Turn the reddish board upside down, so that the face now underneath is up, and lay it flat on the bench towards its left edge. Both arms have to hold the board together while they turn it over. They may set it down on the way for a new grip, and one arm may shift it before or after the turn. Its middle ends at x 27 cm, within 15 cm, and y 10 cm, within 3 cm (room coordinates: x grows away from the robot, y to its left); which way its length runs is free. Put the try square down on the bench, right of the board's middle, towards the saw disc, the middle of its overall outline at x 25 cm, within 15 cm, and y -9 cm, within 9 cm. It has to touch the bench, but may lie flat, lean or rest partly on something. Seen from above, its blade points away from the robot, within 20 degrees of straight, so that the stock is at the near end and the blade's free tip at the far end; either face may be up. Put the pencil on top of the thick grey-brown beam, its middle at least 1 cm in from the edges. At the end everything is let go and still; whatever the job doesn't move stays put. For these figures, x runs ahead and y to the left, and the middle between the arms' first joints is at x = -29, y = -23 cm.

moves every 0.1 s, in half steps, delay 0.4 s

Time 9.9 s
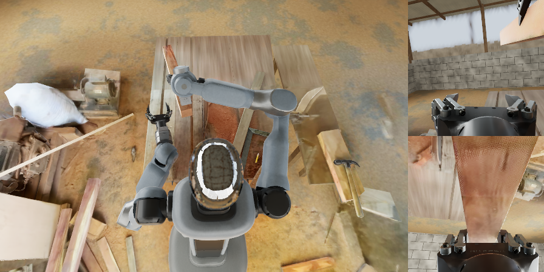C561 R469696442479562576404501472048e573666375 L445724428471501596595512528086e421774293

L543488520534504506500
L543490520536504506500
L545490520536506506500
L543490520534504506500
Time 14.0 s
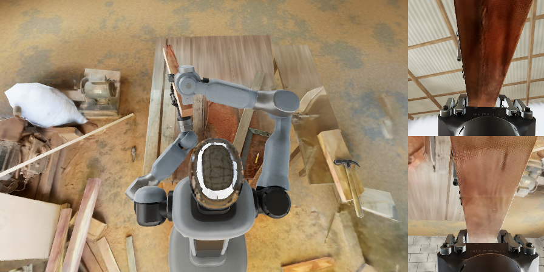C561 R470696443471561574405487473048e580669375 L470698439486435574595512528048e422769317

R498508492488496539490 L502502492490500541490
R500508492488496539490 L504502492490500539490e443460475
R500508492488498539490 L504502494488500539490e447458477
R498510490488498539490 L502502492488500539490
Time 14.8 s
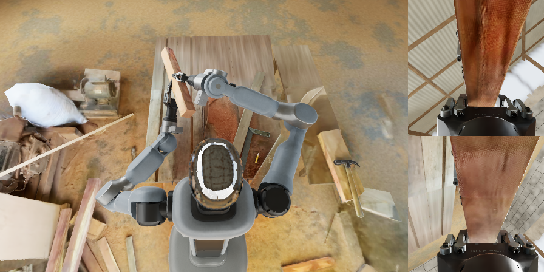C561 R470699443438546563428434477048e601689371 L469701439518451585572566523047e396753308

R498506490488496539490 L504500492488498539490
R495508488486496539490e529528477 L506500492488500537490
R496506490486496539490e529516479 L506500492488500537490
R495506488488496539490 L506500492488500539490
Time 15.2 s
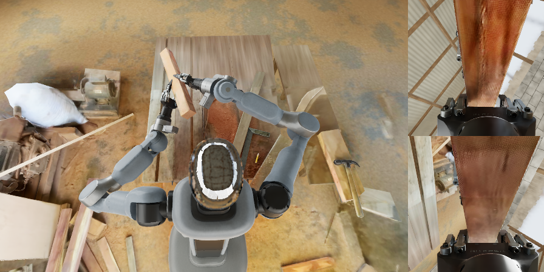C561 R470701443426533559450415484048e608700368 L469702438528466590550585517047e385740306

R495508488488496539490 L506500492488500539490
R495508488486496537490e513526485 L508502492486500537490e488466503
R495506488486494537490e512512489 L508500492486500537490e492472508
R495504488488494539490 L506498492488500537490
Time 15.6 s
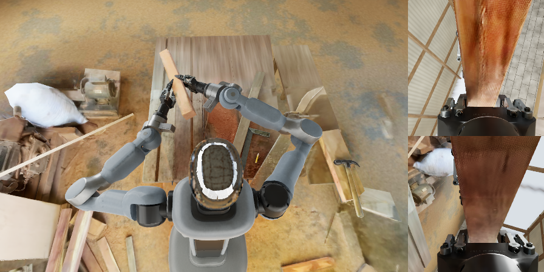C561 R470702442418516555476403492048e613708364 L469703438533483593524597509048e379729305

R493506488486496539490 L506502492486502537490
R494508490486496537490e494526496 L506504494486500537490
R494502490488496539490e494514500 L506498494488500537490
R496504490486496537490 L508500496486500537490
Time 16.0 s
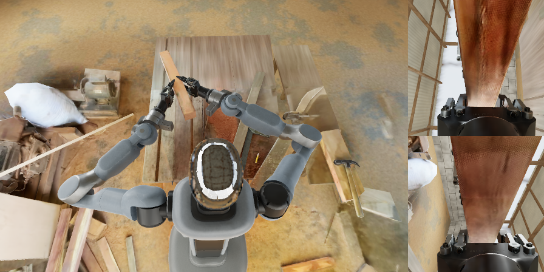C561 R471704442415498553504400501047e614714361 L469704438534502594496600499048e377721308

R494506490486496537490 L508502496484500537490e517494557
R494506490486496539490e483498513 L508504496484500537490e521494563
R494506490486494537490e477494517 L508506496484500535490
R494502492488494537490 L508502498486500535490
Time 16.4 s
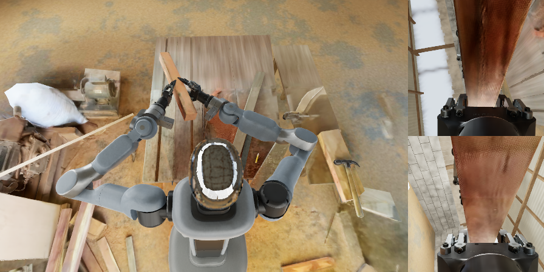C561 R470706441418480553531406512047e612720361 L469705437529522593469594488048e378716315

R494500492488496537490 L508500498486500535490
R494506490484496537490e463502522 L508506498484500537490
R494504492486496537490e461496524 L508506498484500535490
R494498494493496520490 L506502500491500520490
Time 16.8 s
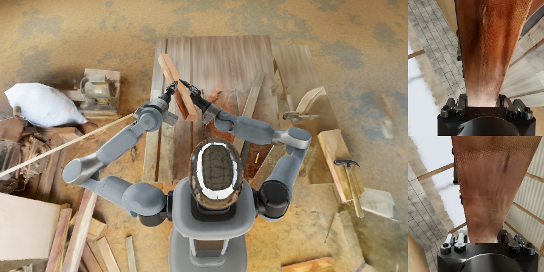C561 R470707441425464555555419522047e608721363 L469706436520539590446581477047e382713328

R494500494493496520490 L506502500491500518490e509446524
R494500492489496529490e463506516 L506504498487500527490e518428533
R492502490491496522490e467490520 L504506498489500521490
R494498494491496522490 L506504500489500521490
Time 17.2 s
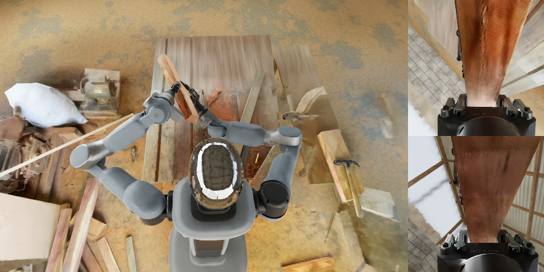C561 R470709440434453558571437530048e601723366 L469707436508551586429563469047e388706340

R492500492487496531490 L504504498485500529490e519368511
R492500492491496522490e465494516 L504504498489500523490e514390501
R492498494491496522490e463490518 L504502500491498522490
R494498494489496531490 L504504500487498529490
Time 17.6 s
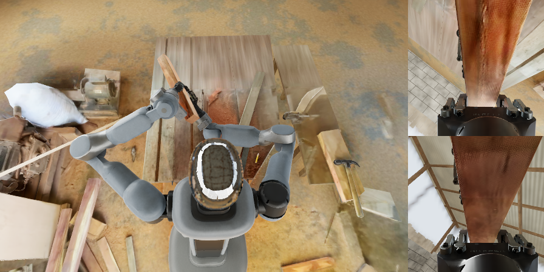C561 R470710440442447562581452535048e595723369 L469708436498558582420548464047e391693345

R492498492493496520490 L502504498489500521490e534406496
R492498492491496520490e465494512 L502504500489500521490e542414498
R492498494487496531490e453498514 L502504500485498531490
R490498492487494531490 L500504500485498531490
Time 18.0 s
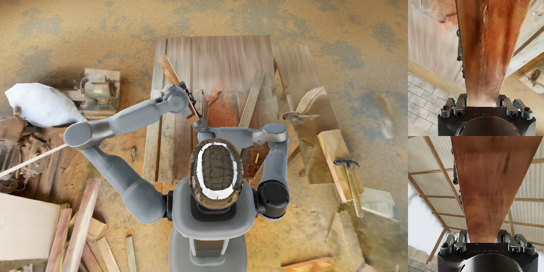C561 R470711440453441566588473539048e588724371 L470709436485563576412527460047e397672346

R492500494491496524490 L500506500487498523490e560428499
R494496494497496512490 L500504500492498510490e534456494
R494494494
R494494496
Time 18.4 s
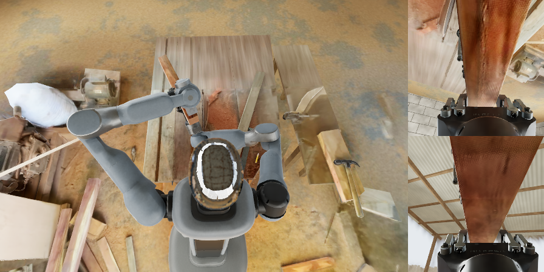C561 R469712439464440571591494541048e580726373 L470710435472565570410507458047e407655347

R494494494
R494494494
R496496496
R496496496
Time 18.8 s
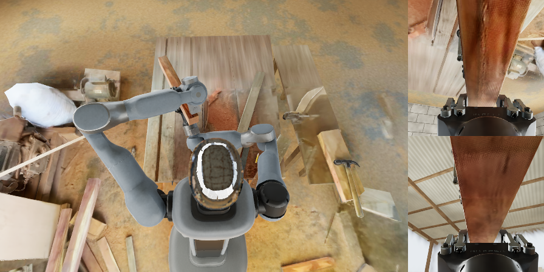C561 R469712439467439572591500542047e577728373 L470710435468566568410500457048e412649347

R496496496
R496496496
R498496496
R498496496
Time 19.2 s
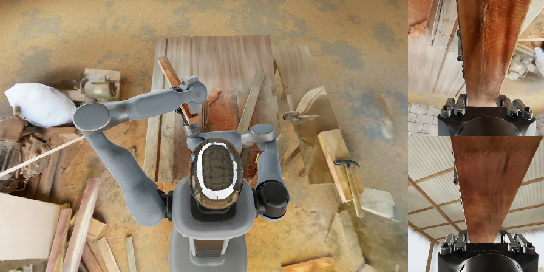C561 R469712439466439572591500542048e577727373 L469710435468566568410501457048e412649347

R498496496
R498496496
R498496496
R498496496
R496498498
R496498498
R498498498
R498498498
R498498498
R498498498
R498498498
R498498498500500500523
R498498498500500500523
R498502500500500500520
R506522510496504498506 L502492502
R509522512496504498500 L502492502
R508518510 L502492502
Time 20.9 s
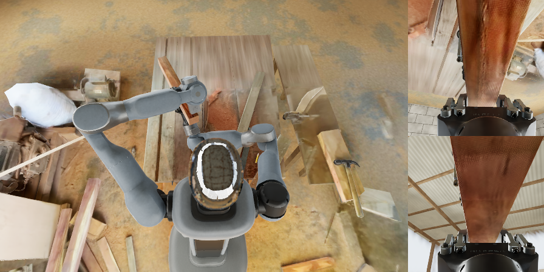C561 R468709437466437570590500544064e577727373 L469711435468567567410501457048e412649347

R506512508 L500492502
R506508506 L498494500
R504504504 L498496500
hold
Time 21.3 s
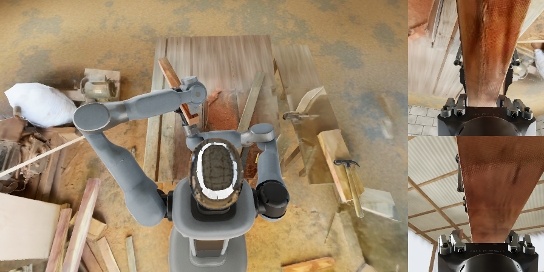C561 R468711438466438571590500543069e577727373 L470711435469567567410501457048e412649347

hold
hold
hold
hold
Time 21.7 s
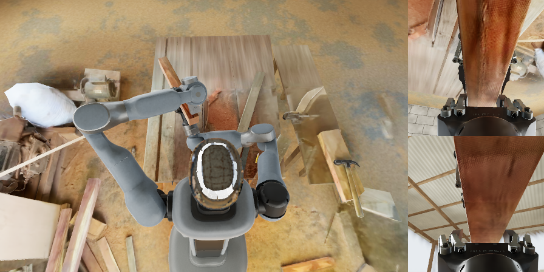C561 R468711439466438571590500543069e577727373 L470710435468567568410501457048e412648346

L498474500
L494448500500502500490
L470444499502506500490e474470451
L444462495502510500490e451476432
L427492490500510500490
L429512487498512500490
L431522487498514500490
L459514490500508500490e468498452
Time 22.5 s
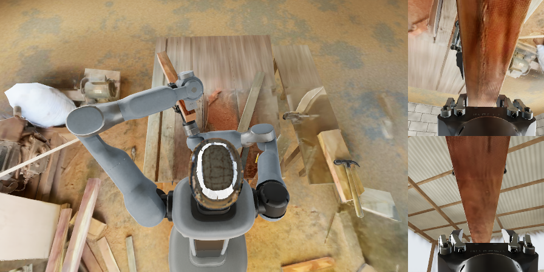C561 R468711439466438571590500543069e577727373 L464701435471566570408501461048e407647340

L461514490500508500490e474496449
L449512490500512502490
L423520490498510500490
L455518490498508498490
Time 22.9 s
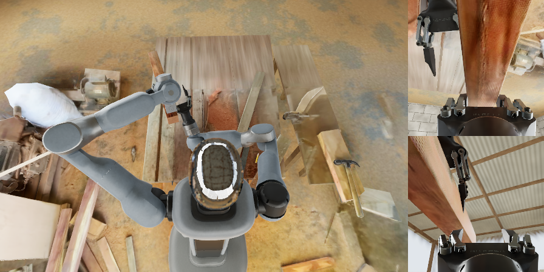C561 R468711439466438571590500543069e577727373 L451704433477566571405501468048e393651327

L462528492500508498490
L460540492500512500490
L453546488498508500490
L478556491498506498490
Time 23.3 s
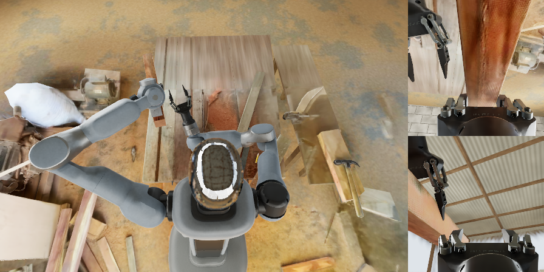C561 R468712439466438571590500543069e577727373 L439706431482566573403501475047e385656317

L490570492498506498490
L492582490496506500490
L494582492
L498580494498504498490e486546495
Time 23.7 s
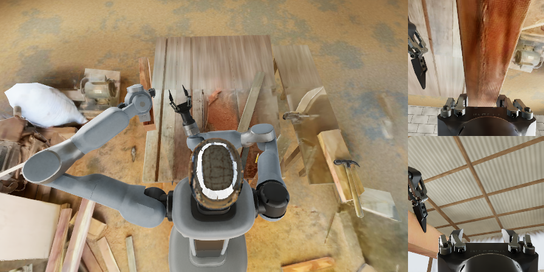C561 R468712439466438571590500543069e577727373 L432713430487565575402501481047e379665310

L498582492498506498490e486548493
L500554492
L500554492
L498564496500504500490
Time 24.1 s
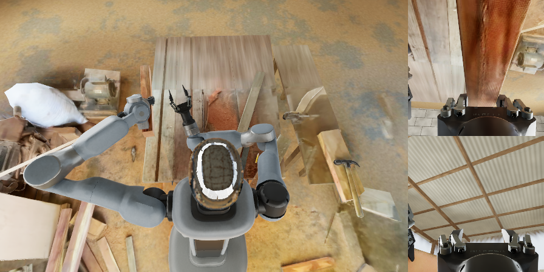C561 R468712439466438571590500543069e577727373 L430728429489566575401500485047e376672308

L494584490
L500556492498504498490
L500554494e496524496
L498564494498504500490
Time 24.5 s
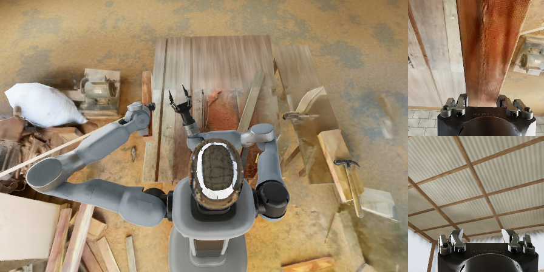C561 R468712439466438571590500543069e577727373 L428739429490565575401500487047e374678307

L496584490496504498490
L496554494
L492554494498502498490
L494562498
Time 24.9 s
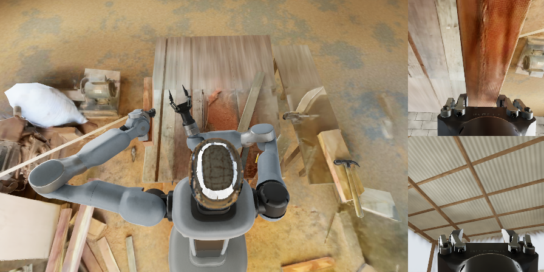C561 R468712439466438571590500543069e577727373 L427751428493566575401500490047e373682306

L490582490498502500490
L494560492e498520504
L498558494498502498490e500520506
L496564498500504498490
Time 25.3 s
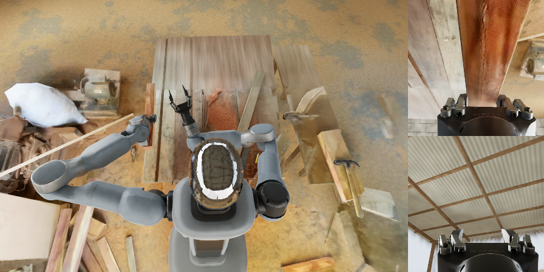C561 R468712439466438571590500543069e577727373 L426762428495565575400501492047e373685306

L490576494
L494552494
L498542496
L502538500
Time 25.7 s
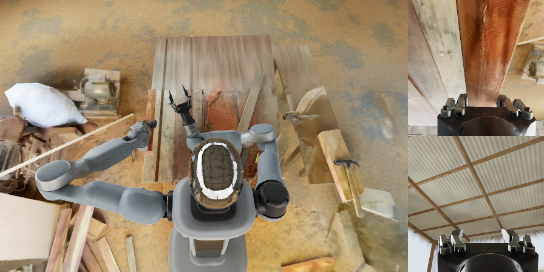C561 R468712439466438571590500543069e577727373 L425775427497565576400501495047e373688308

L502544494
L500534496
L500528498498502500490
L500524498e500512504
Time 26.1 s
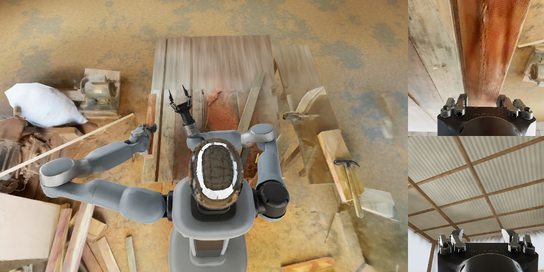C561 R468712439466438571590500543069e577727373 L424784426497566575400501495047e374689311

L500516498e500512500
L502514498
L502514500
L502516500
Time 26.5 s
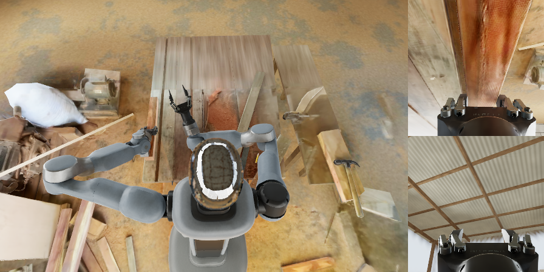C561 R468712439466438571590500543069e577727373 L424789426497566575400500496047e374690313

L502518500
L502514498
L502508498
L502506498
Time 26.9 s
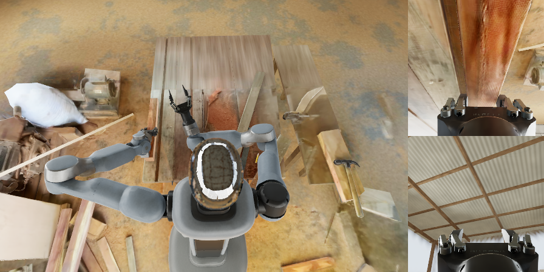C561 R468712439466438571590500543069e577727373 L424791426497566575400500496047e374692314

L502506498
L504504498
L504504498
L502504498
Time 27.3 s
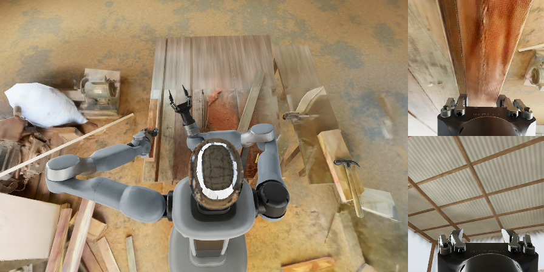C561 R468712439466438571590500543069e577727373 L424793426497566575400500496048e375692314

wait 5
L502502498500500500521
L502502498500500500521
L500502498500500500519
L500504498498500500507
L500504498
hold
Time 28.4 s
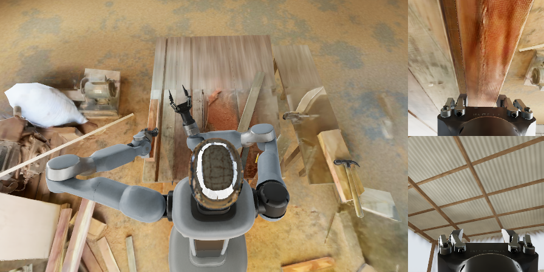C561 R468712439466438571590500543069e577727373 L424792426497566575400501496062e375692315

hold
hold
L498474500
L500448498
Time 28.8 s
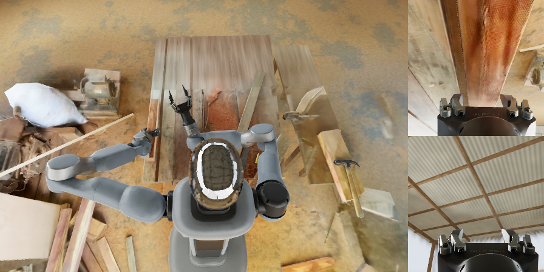C561 R468712439466438571590500543069e577727373 L424793426497566575400501496068e374692313

L500414500
L502404498
L498402494504500498484
L496408490504502500484e489512438
L496436490502502500488
L498458494
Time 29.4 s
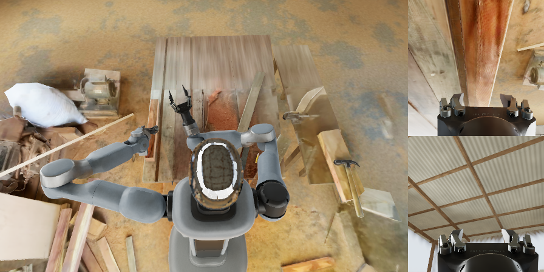C561 R468712439466438571590500543069e577727373 L423780425497567574400500495068e373691307

L500482496
L502490500
L504498498
hold
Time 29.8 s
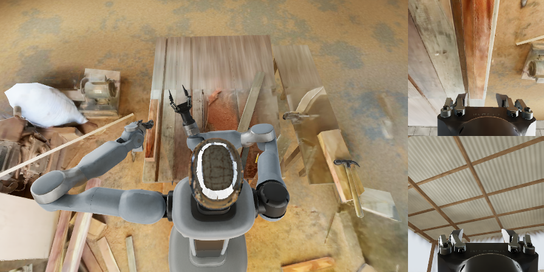C561 R468712439466438571590500543069e577727373 L421767423498566575400501496052e371692298

hold
hold
hold
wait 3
R498498498e500498500
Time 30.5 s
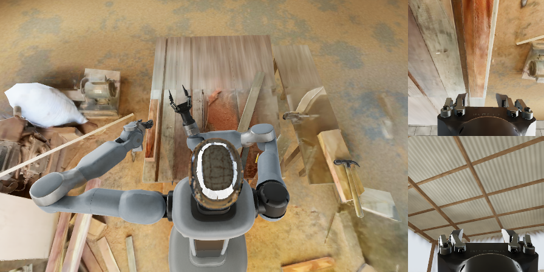C561 R469712439466438571590500543069e577727373 L422765423498566575400501496052e371692297

R492496496502498496500e504496502
R484494491506494492500e508490504
R475490487509490488500e512484503
R469488481511486483500e516480505
R465488478513484479500e518474505
R461492472517480475500e520470505
R456496466519478473500e522468505
R458504462519478471500e524464505
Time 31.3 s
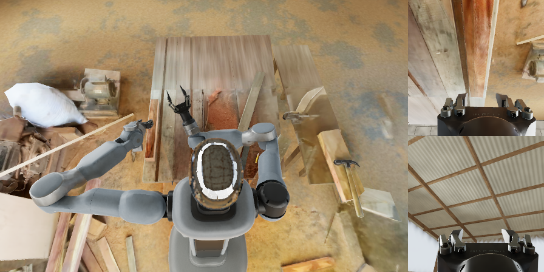C561 R464710436456438565587490548069e579725374 L422765423498566575400501496052e371692297

R458512456518476467500e526460505
R462524454520474463500e532456502
R468534452520474459500e534454500
R478548451520474457500e534452498
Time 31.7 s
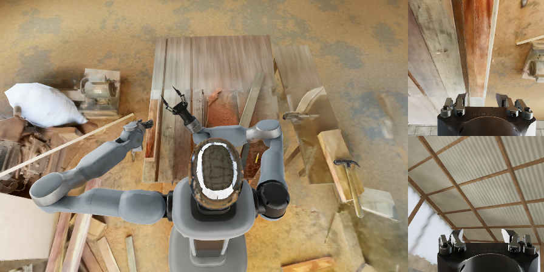C561 R455710430436442550575467558069e584718375 L422765423498566575400501496052e371692297

R487558449520474455500e536450496
R500570452518474451500e536448494
R514580453518474449500e538446492
R532588458518476449500e538448490
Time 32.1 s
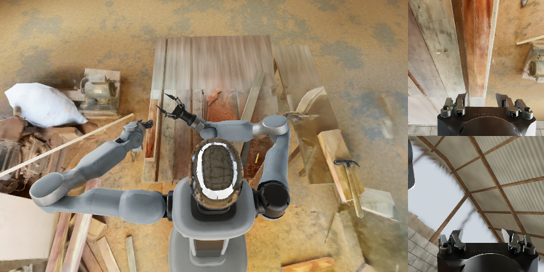C561 R448718420413459528549440563069e590710375 L422765423498566575400501496052e371692297

R548598462515476447500e537448486
R566602467513478445500e537448484
R585600472513478445500e539448480
R601598475511480443500e537450478
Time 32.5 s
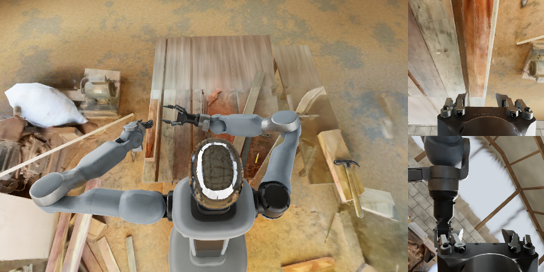C561 R450735410401491507511421560069e598699373 L422765423498566575400501496052e371692297

R617594480509482443500e537452476
R631586482507484446500e537454472
R641578485505484446500e535456472
R652568487503486446500e533458470
